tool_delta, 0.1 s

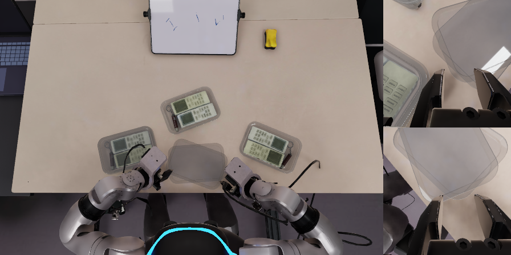R 88 810 18, -52 80 29, 65 16 74, 36. L -93 808 52, 49 80 34, 72 -14 -68, 36. Camera 846, -2 98 21, 100 2 0

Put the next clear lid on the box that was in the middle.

R491503512500500499501 L491498512501499499500
